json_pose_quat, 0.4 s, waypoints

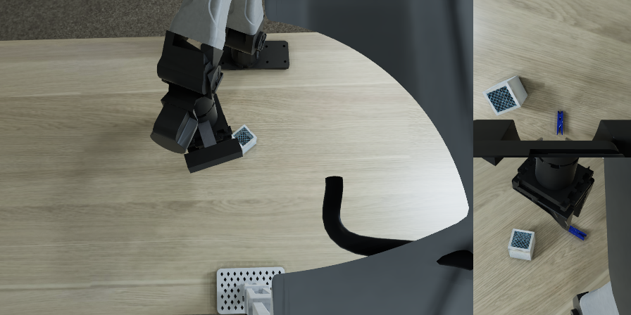R 174 -93 62, 8 5 -100, 29 -96 -2, 30. Camera 469 -27 769, -29 0 -96, 3 100 -1
{"arm": {"position": [0.174, -0.093, 0.062], "rotation": [0.018, -0.989, -0.144, -0.041], "gripper": 0.030}}

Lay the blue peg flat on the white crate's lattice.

{"arm": {"position": [0.171, -0.104, 0.060], "rotation": [0.006, -0.991, -0.132, 0.008], "gripper": 0.031}}
